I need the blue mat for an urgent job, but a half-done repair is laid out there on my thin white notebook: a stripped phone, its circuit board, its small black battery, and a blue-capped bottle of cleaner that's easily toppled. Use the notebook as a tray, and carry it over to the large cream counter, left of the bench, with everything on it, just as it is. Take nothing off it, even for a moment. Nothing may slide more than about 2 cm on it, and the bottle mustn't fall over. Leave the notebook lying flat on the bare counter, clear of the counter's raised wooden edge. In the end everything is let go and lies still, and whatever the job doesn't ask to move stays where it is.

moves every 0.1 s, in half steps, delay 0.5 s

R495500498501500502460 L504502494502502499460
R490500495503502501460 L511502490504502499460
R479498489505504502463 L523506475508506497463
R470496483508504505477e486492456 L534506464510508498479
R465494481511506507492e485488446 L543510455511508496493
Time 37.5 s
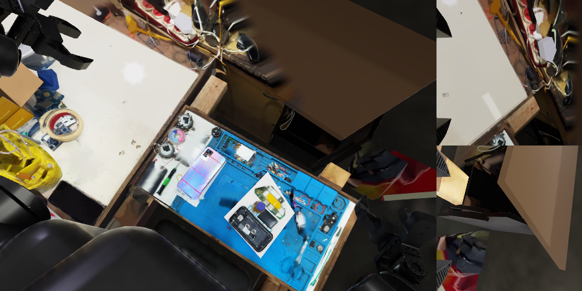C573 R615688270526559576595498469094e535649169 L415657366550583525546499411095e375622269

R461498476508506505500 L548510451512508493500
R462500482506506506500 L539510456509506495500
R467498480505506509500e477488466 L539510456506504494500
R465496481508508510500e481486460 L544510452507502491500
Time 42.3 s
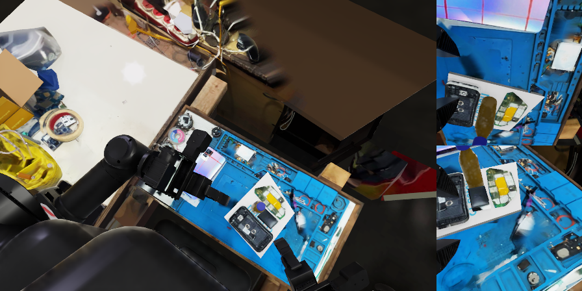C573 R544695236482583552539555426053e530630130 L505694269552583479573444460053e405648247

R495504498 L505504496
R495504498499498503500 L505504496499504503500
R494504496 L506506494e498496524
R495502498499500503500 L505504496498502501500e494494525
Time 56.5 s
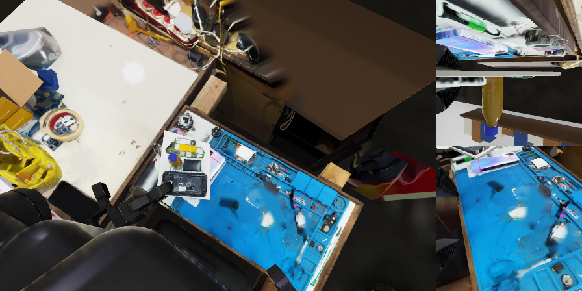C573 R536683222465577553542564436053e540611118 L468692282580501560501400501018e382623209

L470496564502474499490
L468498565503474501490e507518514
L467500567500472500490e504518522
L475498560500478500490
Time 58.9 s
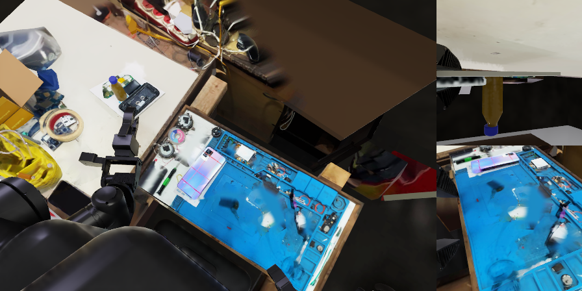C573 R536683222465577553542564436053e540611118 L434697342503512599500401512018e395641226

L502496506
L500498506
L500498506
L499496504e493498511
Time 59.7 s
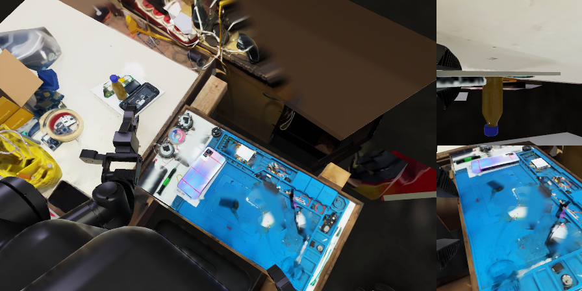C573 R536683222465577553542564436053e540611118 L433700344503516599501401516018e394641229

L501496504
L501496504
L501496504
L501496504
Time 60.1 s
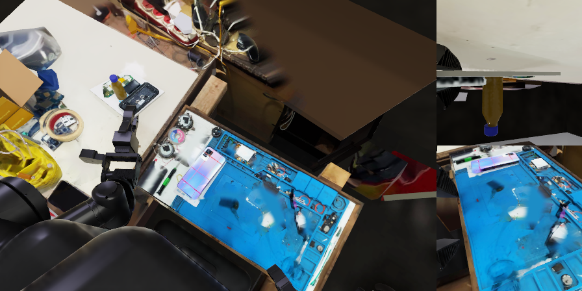C573 R536683222465577553542564436053e540611118 L433700345503516599501401516018e393641230

L501496502
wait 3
L501498502497500499534
L499498503496500499534
L499498504489500500528
L498502505485500501512
L497504503485500501500
L497504503484500502500
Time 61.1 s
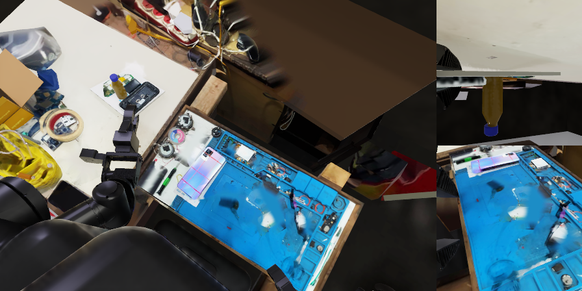C573 R536683222465577553542564436053e540611118 L433699345503516599501401516019e393641231

L500506500479500501500
L501506496477500500500
L500508489472502499500
L501512485468502501500
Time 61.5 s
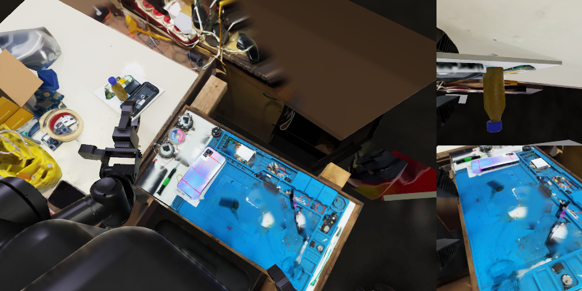C573 R536683222465577553542564436053e540611118 L433698346503523597501403523049e391640232

L500510483468500501500
L502510482468500501500
L502510482468500501500
L501508485470500500500
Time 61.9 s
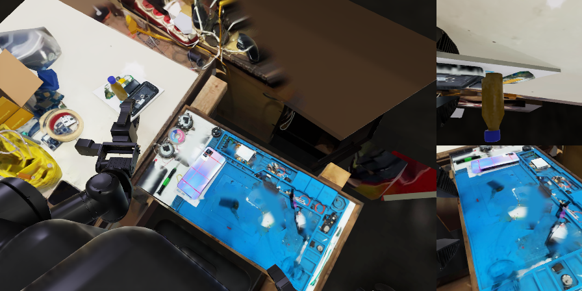C573 R536683222465577553542564436053e540611118 L433700346503540591501408540050e387638235

L503506486472502499500
L502506487472502499500
L500504489475500501500
L501502491479500501500
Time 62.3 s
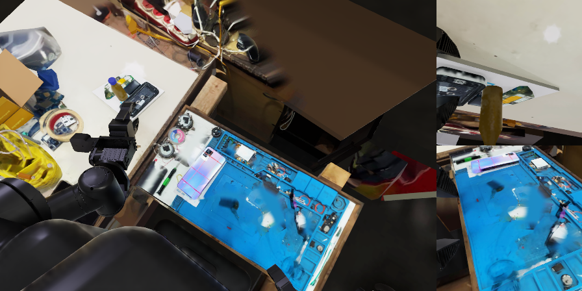C573 R536683222465577553542564436053e540611118 L433703342502561579502421561050e383635240

L503502490485500499500
L503504490487500498500
L500502487489500500500
L498496484
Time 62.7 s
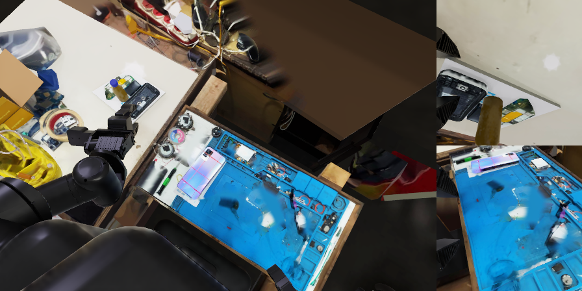C573 R536683222465577553542564436053e540611118 L432704339502576565503435576050e380633246

L500488470
L498482458
L499464451500500500500
L498448448504500501500
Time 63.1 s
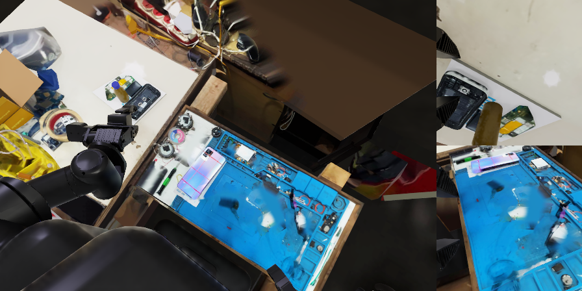C573 R536683222465577553542564436053e540611118 L433705337502581558503442581050e379631249

L501440444506502500500e479478461
L500440442504502499500e482478456
L498460454502500499500
L499476468
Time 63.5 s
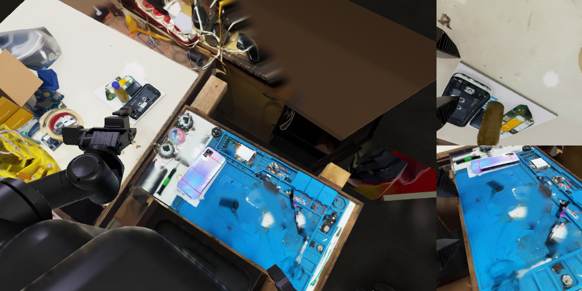C573 R536683222465577553542564436053e540611118 L432699332502580559502441580050e376629247

L500496481
L501502491e501500485
L500506494e503502484
L495508493
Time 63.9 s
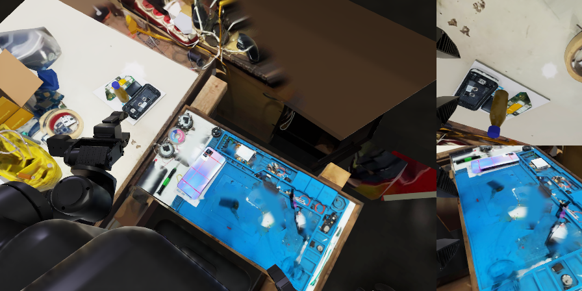C573 R536683222465577553542564436053e540611118 L432685324502576565503435576050e373625241

L496506495
L498506494
L498506494
L498506494
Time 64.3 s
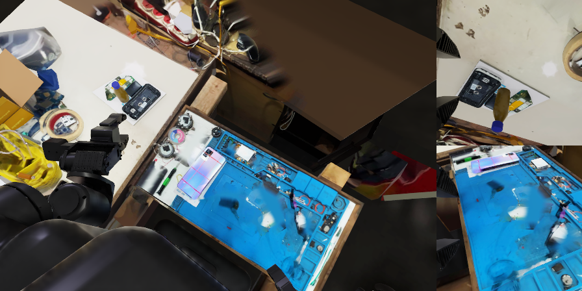C573 R536683222465577553542564436053e540611118 L433684322502576565503435576050e372625240

L501506496
L501506496
L501506496
L500506494
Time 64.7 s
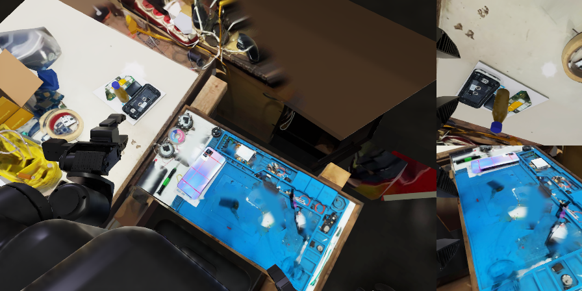C573 R536683222465577553542564436053e540611118 L432684322502577564503436577050e372625239

L500506494
L500506494
L498506494
L500506494
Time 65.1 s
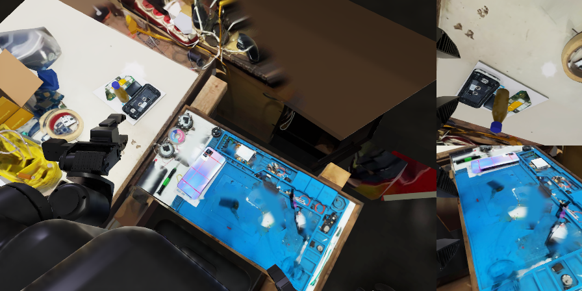C573 R536683222465577553542564436053e540611118 L432684322502577564503436576050e372625239

L499504496
L499504498
L499504498
L499504496
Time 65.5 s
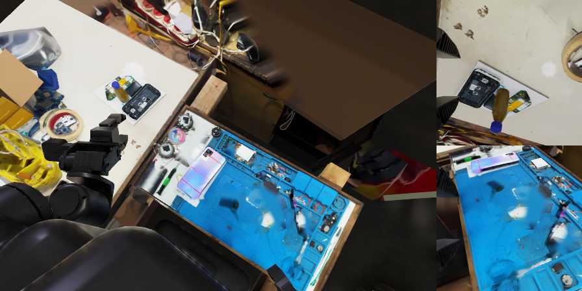C573 R536683222465577553542564436053e540611118 L432684322502577564503436577050e372625239

L499504496
L499504498
hold
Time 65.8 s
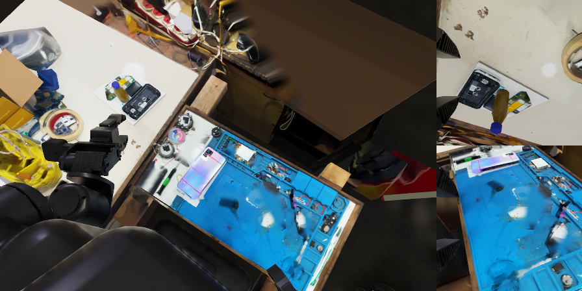C573 R536683222465577553542564436053e540611118 L432684322502577564503436577050e372625239

done
